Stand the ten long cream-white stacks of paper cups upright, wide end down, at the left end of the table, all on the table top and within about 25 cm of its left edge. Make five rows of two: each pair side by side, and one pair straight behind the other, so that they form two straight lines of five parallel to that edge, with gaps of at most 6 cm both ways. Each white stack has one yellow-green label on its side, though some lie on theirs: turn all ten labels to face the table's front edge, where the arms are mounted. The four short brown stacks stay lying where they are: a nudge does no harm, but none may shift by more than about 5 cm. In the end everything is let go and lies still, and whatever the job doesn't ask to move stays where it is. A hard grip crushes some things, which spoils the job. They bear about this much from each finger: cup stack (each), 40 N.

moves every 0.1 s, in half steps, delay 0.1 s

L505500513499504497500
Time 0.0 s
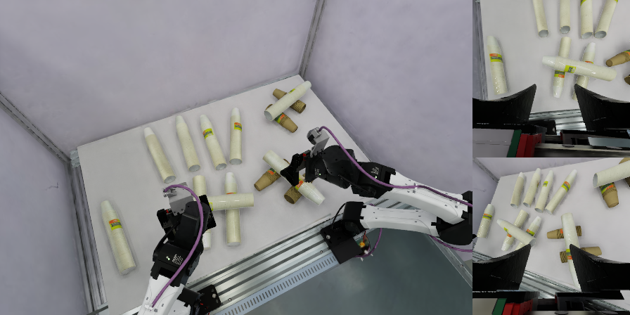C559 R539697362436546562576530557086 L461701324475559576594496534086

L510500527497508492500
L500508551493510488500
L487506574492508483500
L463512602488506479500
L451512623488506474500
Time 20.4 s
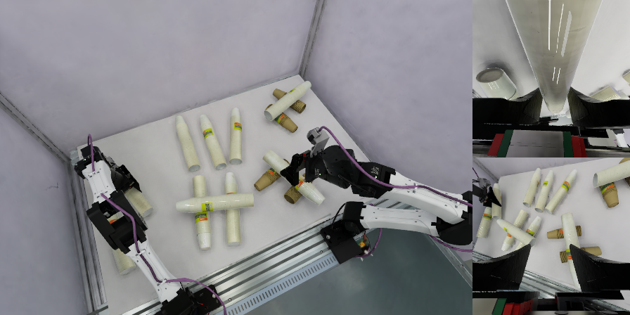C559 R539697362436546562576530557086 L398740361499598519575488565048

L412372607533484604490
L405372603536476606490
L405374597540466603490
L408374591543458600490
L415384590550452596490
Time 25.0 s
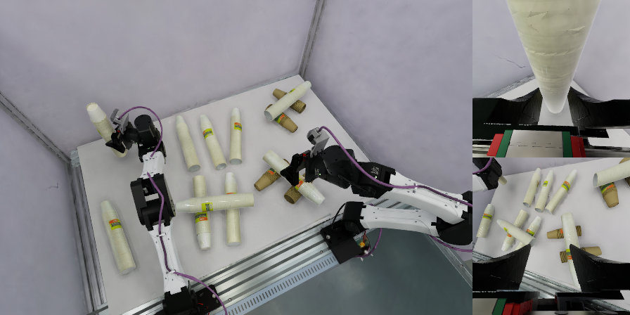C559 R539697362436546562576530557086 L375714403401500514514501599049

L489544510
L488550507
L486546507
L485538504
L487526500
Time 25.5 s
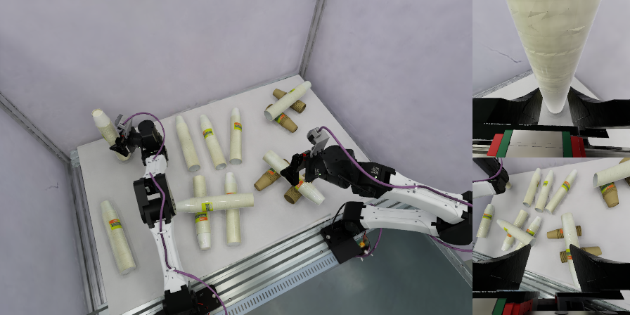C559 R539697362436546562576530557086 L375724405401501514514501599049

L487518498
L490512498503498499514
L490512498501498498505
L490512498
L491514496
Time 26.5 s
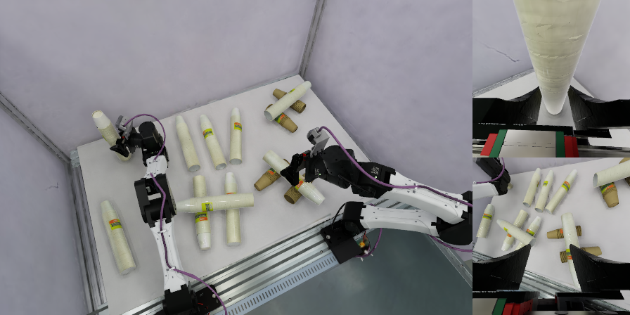C559 R539697362436546562576530557086 L374724406401499514514498599060

L490522493496500498520
L490522493
L490522493
L492524494495500497500
L492524494495500497500
L502510492496498498500
L511498490501498498500
L527498484501496498500
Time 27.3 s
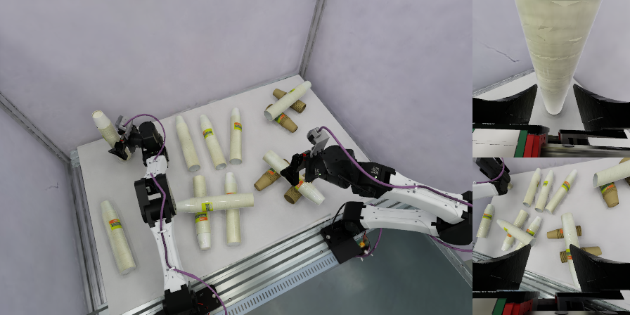C559 R539697362436546562576530557086 L374723405401498514514497599081

L545498479503494499500
L577492501496522498500
L601474526495550497500
L580450518487576494500
L549426510488590492500
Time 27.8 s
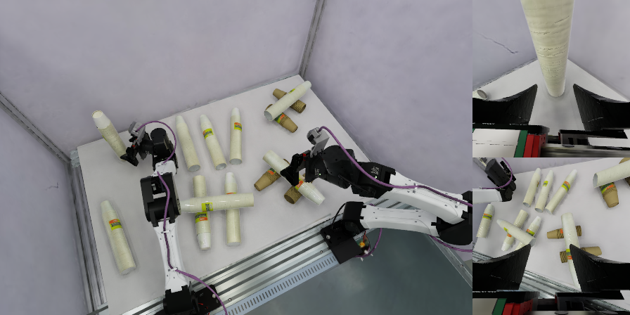C559 R539697362436546562576530557086 L389732405404504528528508596081

L519420493490596489500
L501428485491596487500
L493450477487594485500
L504474473483596485500
L516486470481598484500
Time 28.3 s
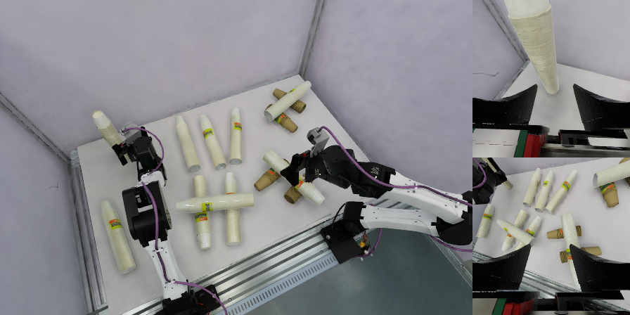C559 R539697362436546562576530557086 L388720401431513571572508569081

L526488468483598485500
L523474466489598486500
L519462465493598488500
L515472463496598485500
L514476467499598484500
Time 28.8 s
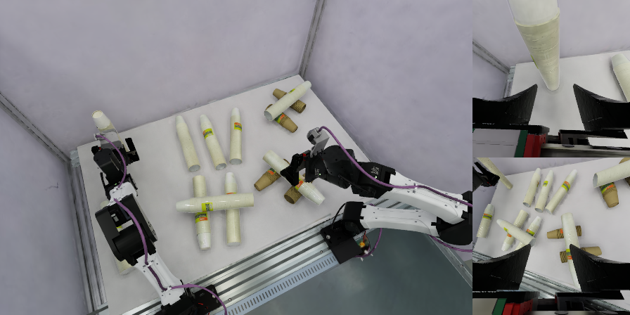C559 R539697362436546562576530557086 L385718395476523594597503524081

L505468476505596485500
L498482481507592486500
L494504488504578486500
L494514490503564488500
L502512492501546489500
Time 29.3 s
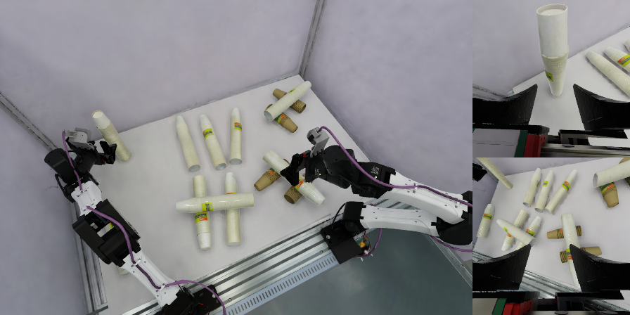C559 R539697362436546562576530557086 L376708395519514597598503481081

L505506494502532492500
L510510487497520492500
L508512484495512491500
L504518482494508490500
L501520483494506490500
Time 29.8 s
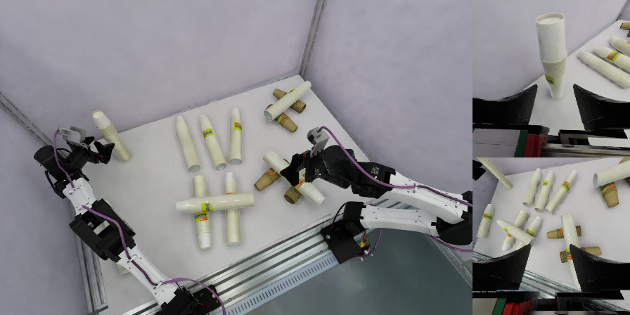C559 R539697362436546562576530557086 L377706396530511595595504469081

L501520483494506490500
L499520484495504491500
L499520484494504493500
L499520484494504493500
L499520484494504493500
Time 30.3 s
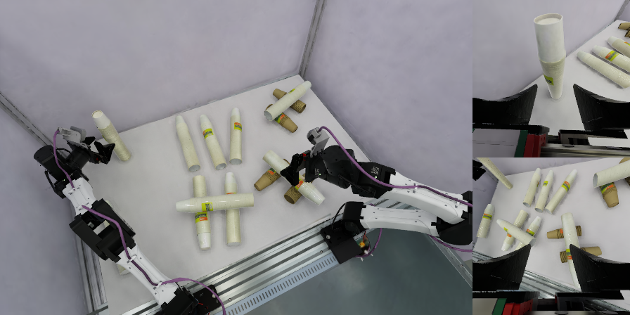C559 R539697362436546562576530557086 L377706396531511594595504469081

L499520484494504490500
L499520484494502490500
L499520484494502490500
L497520483494502490500
L499520484494502490500
L499520484494502490500
L499520484494502490500
L497520483494502490500
L497520483494502490500
L499520484494502490500
L500520487495502491500
L502518487495504491500
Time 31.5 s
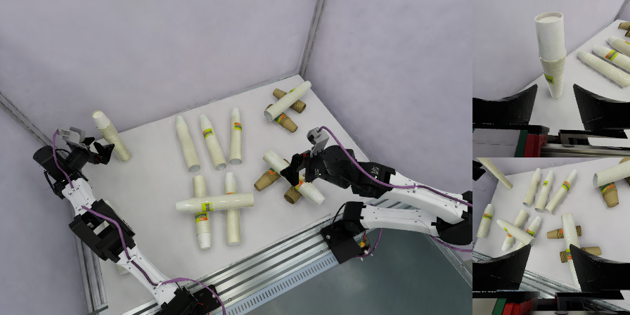C559 R539697362436546562576530557086 L377706395531512594595503469081

L502518487495504491500
L502518487494504493500
L499518488494502493500
L499520488494502493500
L499518488494502493500
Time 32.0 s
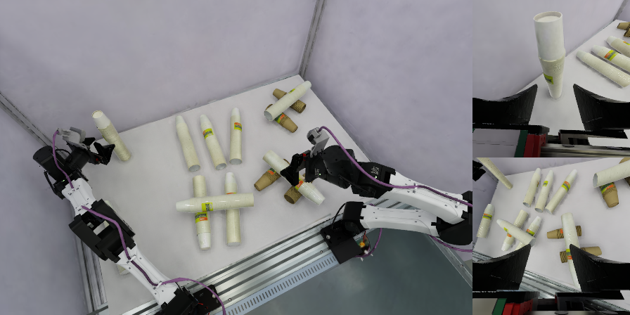C559 R539697362436546562576530557086 L377706395531512594595503468081

L499518488494502493500
L504526497491502491500
L508532506488500488500
L513534528488502488500
L517534548487500490500
L523528559491502491500
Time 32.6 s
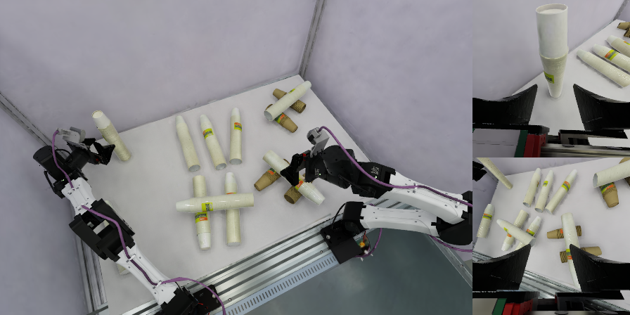C559 R539697362436546562576530557086 L376708398531513594595501468081

L536526564491504491500
L535520548493504492500
L525516532493502492500
L513516519493498492486
L506514516493498492486
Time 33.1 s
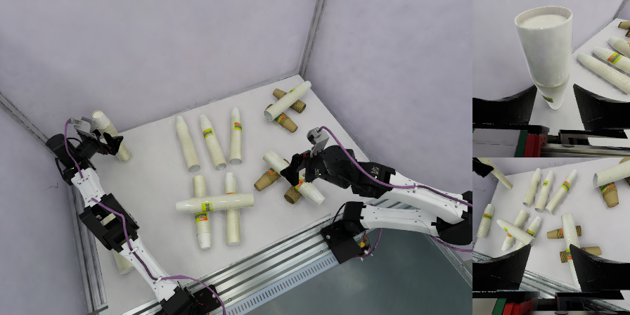C559 R539697362436546562576530557086 L381710408534514593594502465077

L506516512493498492472
L509518509493498492481
L512518503491500491487
L511518501493500492500
L509516500493500492500
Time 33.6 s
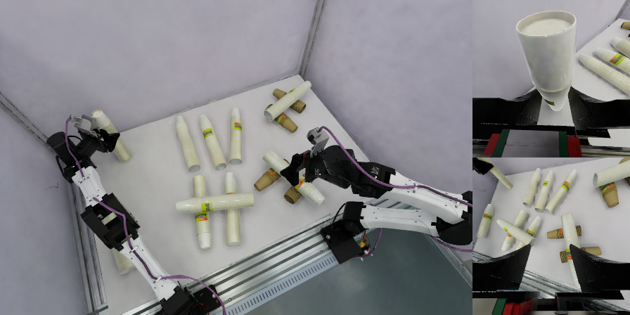C559 R539697362436546562576530557086 L381710409533514593594502466051

L509516500493500492500
L509516500493500492482
L507518499493500492482
L509516500493500492483
L509516500493500492484
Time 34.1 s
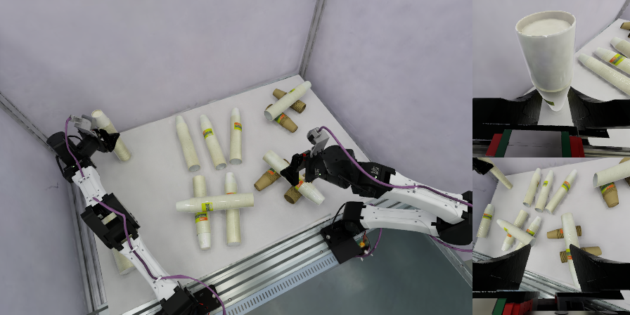C559 R539697362436546562576530557086 L381710409533514593594501466049

L509516500494500493485
L509516500494500493490
L509516500494500493490
L509518500493500492490
L503506488493498492490
L500494476492498489490
L480476486489478490490
L462460495488458492490
L450450494484430492490
L434444484483410494490
L433438473485396495490
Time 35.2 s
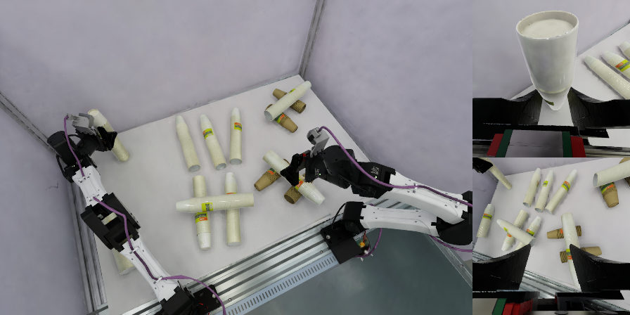C559 R539697362436546562576530557086 L376710409513521597599495488049

L429432467491390500490
L432428457496388505490
L436422448500388509490
L441418437506386512490
L444414427509386513490
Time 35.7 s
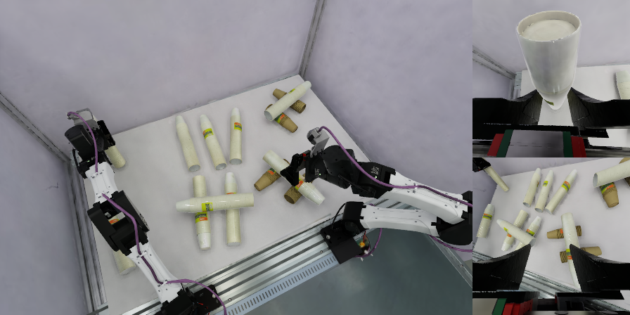C559 R539697362436546562576530557086 L369710404457535583589498546048

L453410418512386517490
L458408411516384518490
L467420402517384521490
L476432396516384523490
L484434397518390524490
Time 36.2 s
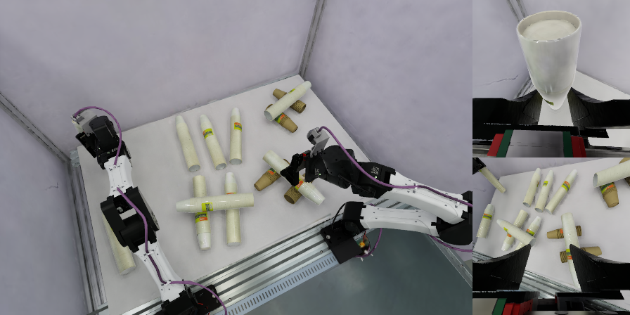C559 R539697362436546562576530557086 L365707394414530542546507589048

L490438400517396526490
L491448416518412524490
L496470429513426519490
L499486446507446514490
L500490462506462512490
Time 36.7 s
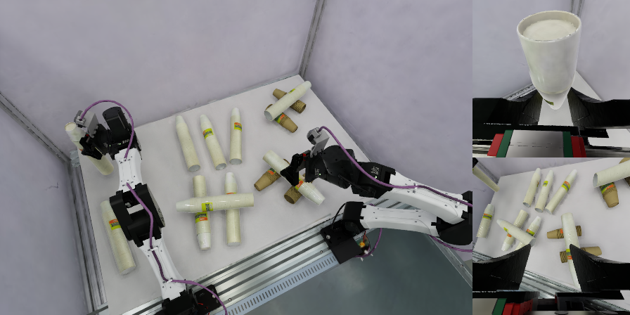C559 R539697362436546562576530557086 L363700383401517500501502600048

L501488474503476508490
L500484480504484506490
L502482487505488504490
L502484490503492504490
L502486492503492504490
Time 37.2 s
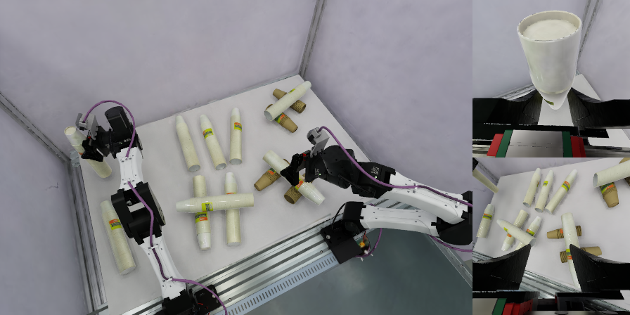C559 R539697362436546562576530557086 L363700381401514493493501600049

L502488492501494503490
L502488492501494503490
L502488492501494503490
L502488492501494503490
L502488492501494503490
L502490492501494503490
L503490495
L502492496
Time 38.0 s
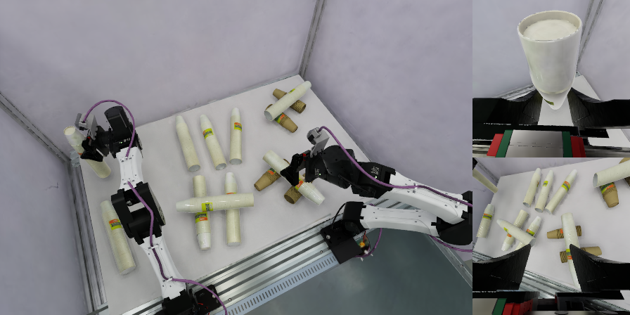C559 R539697362436546562576530557086 L363699380401513491491501600049

L503494499
L502494501
L502494501
L502496501
hold
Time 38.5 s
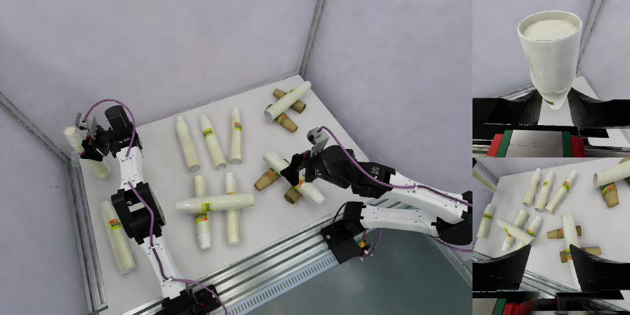C559 R539697362436546562576530557086 L363698380401513491491501600049

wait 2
L500506500
L499512502
L499524506
L498536508499500497490
L498552513
L498560513497500496490
L499560511
L501556507
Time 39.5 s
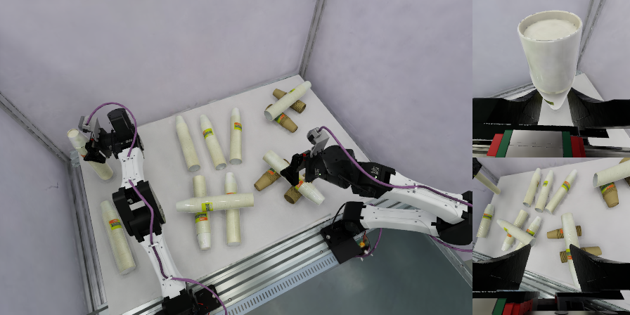C559 R539697362436546562576530557086 L363706381402514490490503599049

L500542504
L499536502
L500530500500500500514
L500526500498500499505
L501524498
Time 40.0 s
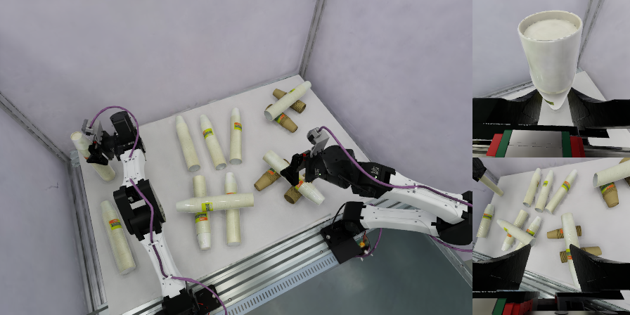C559 R539697362436546562576530557086 L363709382401514490490502599058

L501526498496500498495
L500526500
L500526500
L500526500
L502526501497502496528
L502526501497502496528
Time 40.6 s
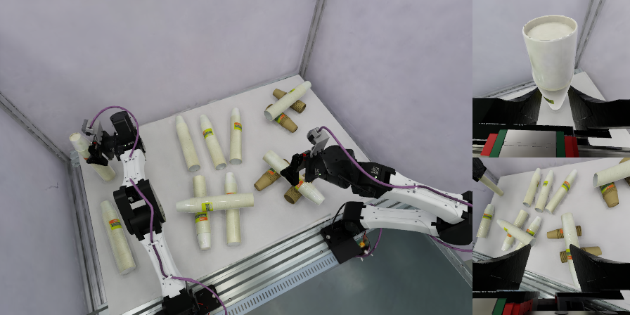C559 R539697362436546562576530557086 L363709382402514489490501599060

L500526500496502498520
L500526500
L500526500495502497500
L501528498495502497500
L501528498493502497500
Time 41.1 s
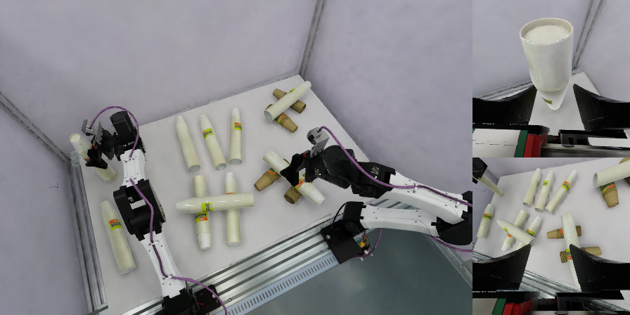C559 R539697362436546562576530557086 L363708382401514490489500599080

L509514495496500498500
L515500492498500499500
L534504489496498498500
L551506486496496498500
L587516488499506488500
L617520491501518478500
L648512468506530463500
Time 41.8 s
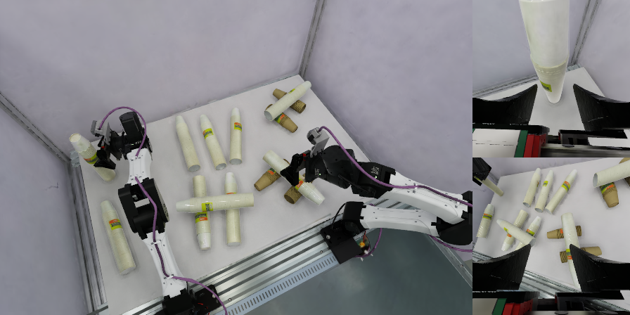C559 R539697362436546562576530557086 L374714383402516491491501600080

L665500450514538451500
L669494423520536439500
L668496411526534431500
L666510406527528424500
L671528401522526420500
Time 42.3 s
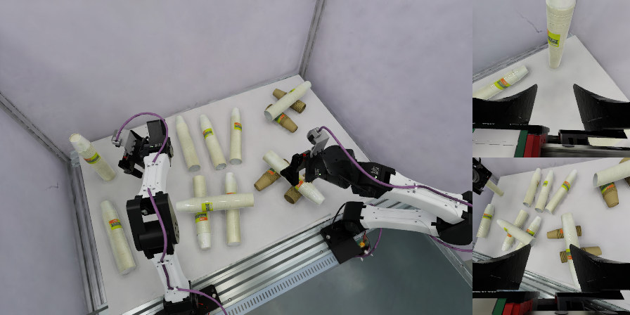C559 R539697362436546562576530557086 L405710372412544516512488599080

L674536403521522417500
L678536400520518416500
L678532400520514415500
L677526402519510414500
L678526409521508413500
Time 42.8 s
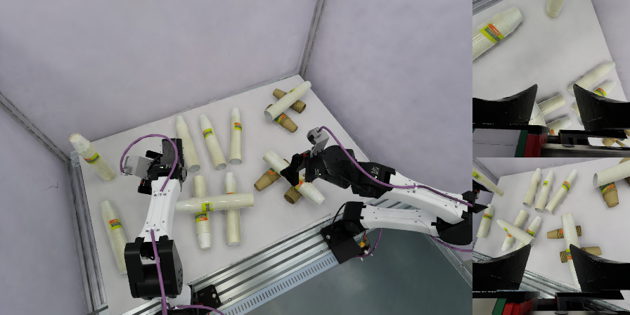C559 R539697362436546562576530557086 L435711357442573536513465593080

L678526414520506410500
L670536426518506416500
L661542437516504419500
L635552449508504431500
L612554460505504443500
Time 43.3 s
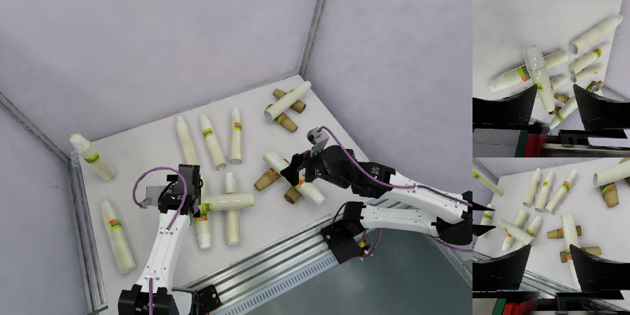C559 R539697362436546562576530557086 L465715343480585548498450587080

L577544472502504459500
L555536477500504471500
L534520485500504482500
L520512490502502487500
L513508491500502491500
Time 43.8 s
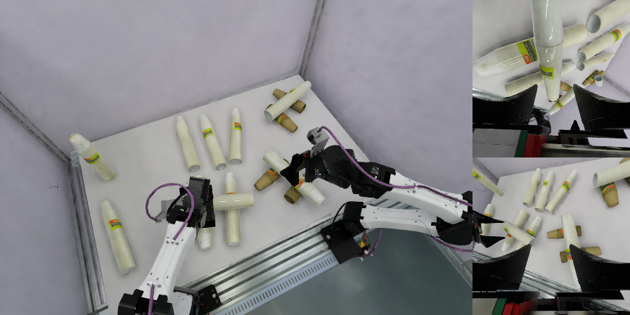C559 R539697362436546562576530557086 L474721341492587549491451587080

L510510489499502493500
L510512487498504495500
L510512487498504495500
L510512487498504495500
L509512486498504495500
L509512486498504495500
L509512486498504495500
L509512486498504495500
L507512486498504495500
L507514486498504495500
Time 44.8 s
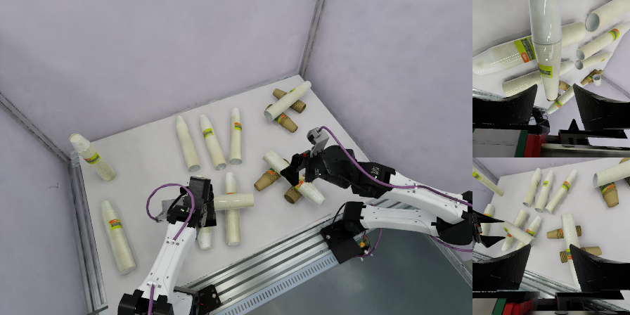C559 R539697362436546562576530557086 L474720341493587550490450586080

L506512487498504495500
L506508492
L506508492
L504508491
L504508491
